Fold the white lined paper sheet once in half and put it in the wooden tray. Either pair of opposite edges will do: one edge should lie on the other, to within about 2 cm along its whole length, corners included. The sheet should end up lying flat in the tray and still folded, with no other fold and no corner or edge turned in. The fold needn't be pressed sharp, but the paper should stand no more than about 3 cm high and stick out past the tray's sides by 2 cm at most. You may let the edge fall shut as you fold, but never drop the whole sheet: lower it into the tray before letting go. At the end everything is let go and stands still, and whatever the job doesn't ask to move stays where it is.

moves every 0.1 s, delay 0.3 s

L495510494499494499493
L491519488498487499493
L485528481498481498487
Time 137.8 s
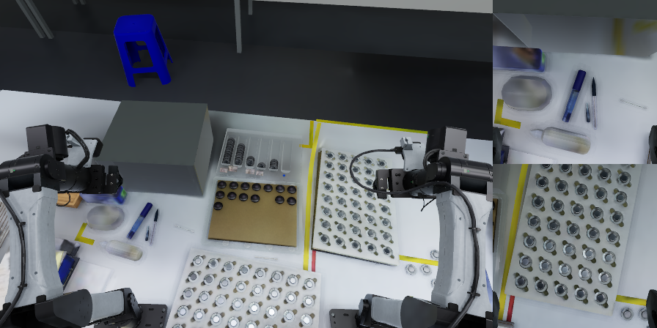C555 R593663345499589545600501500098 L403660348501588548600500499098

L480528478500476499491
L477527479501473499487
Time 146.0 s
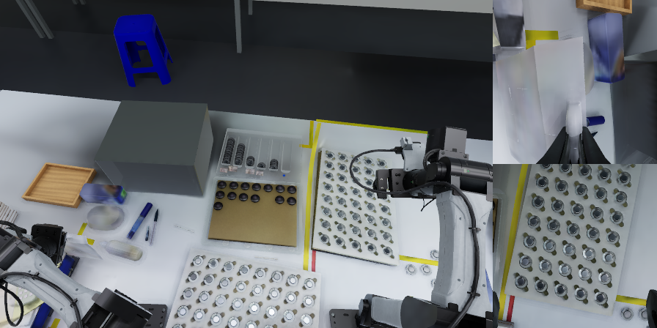C555 R593663345499589545600501500098 L372687323485578560517442580008

L436482554506495510492
L434480555506495511492
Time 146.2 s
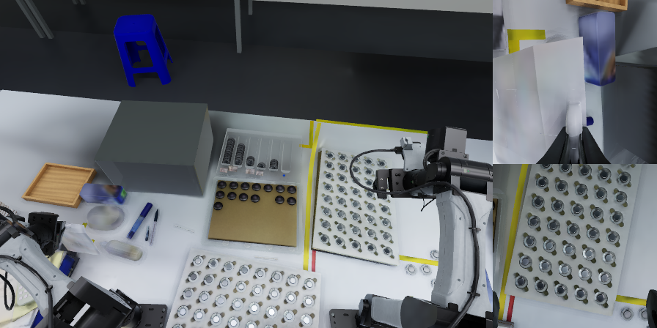C555 R593663345499589545600501500098 L367688331491580559513442580008

L435482556506495511492
L437484555506495510492
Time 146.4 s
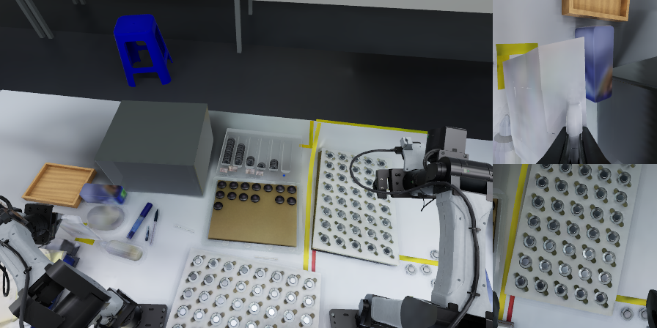C555 R593663345499589545600501500098 L360690338492581558510442581008

L438485555506496509492
L442487557505496509492
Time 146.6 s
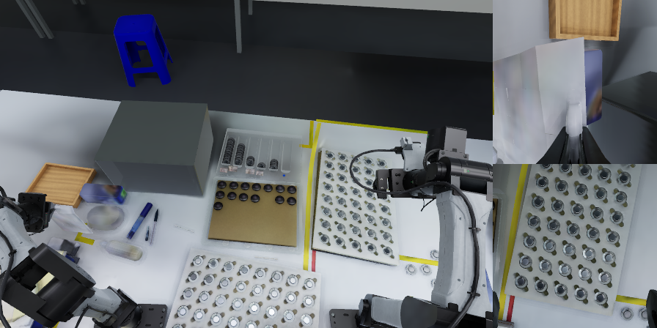C555 R593663345499589545600501500098 L352690347490580559510442581008

L447488558505497509492
L457492560504497508492
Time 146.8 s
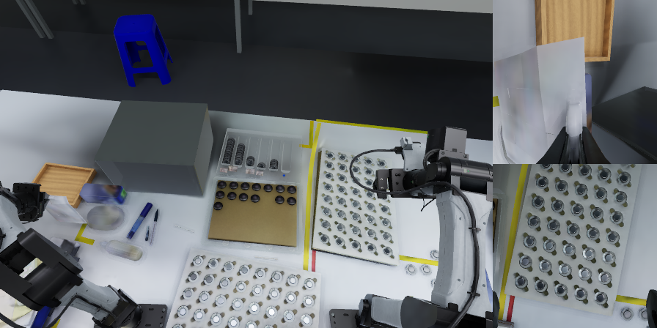C555 R593663345499589545600501500098 L344691355489580559509442581008

L463494561504498507492
L470496561504498506492
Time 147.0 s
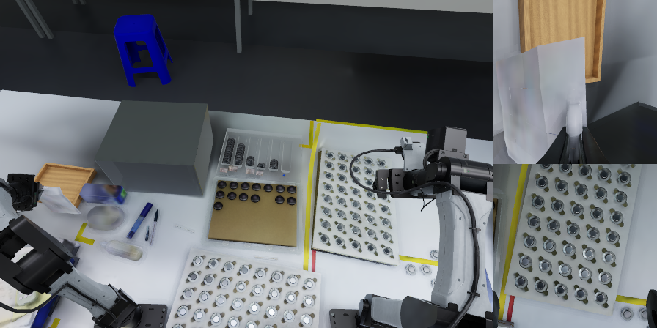C555 R593663345499589545600501500098 L336692363487580559509442581008

L476499559504498505492
L481501555503497504492
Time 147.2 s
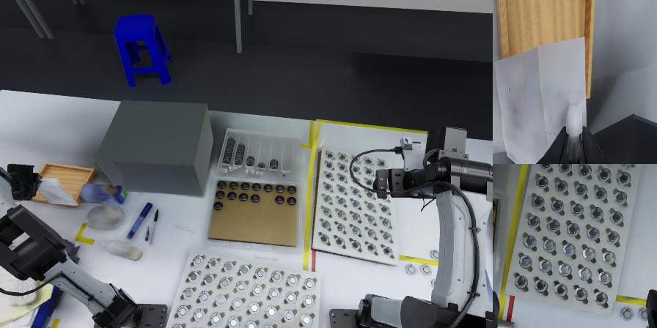C555 R593663345499589545600501500098 L330693373486579559509441581008

L483502553502497504492
L486500542502497504492
